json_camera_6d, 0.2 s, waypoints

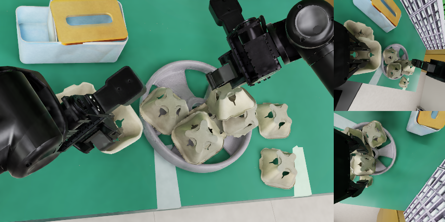R 141 -78 924, -6 11 99, 91 -40 10, 85. L -109 28 821, 25 3 97, 57 81 -17, 26. Camera 887, 33 -41 -85
{"right": {"position": [0.141, -0.078, 0.924], "rotation": [-0.411, -0.908, 0.077, 0.910, -0.404, 0.095], "gripper": 0.085}, "left": {"position": [-0.109, 0.028, 0.821], "rotation": [0.786, -0.591, -0.182, 0.567, 0.806, -0.169], "gripper": 0.026}}

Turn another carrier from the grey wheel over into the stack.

{"right": {"position": [0.140, -0.059, 0.951], "rotation": [-0.428, -0.900, 0.085, 0.903, -0.422, 0.079], "gripper": 0.085}, "left": {"position": [-0.143, -0.009, 0.835], "rotation": [0.782, -0.596, -0.182, 0.573, 0.803, -0.163], "gripper": 0.044}}
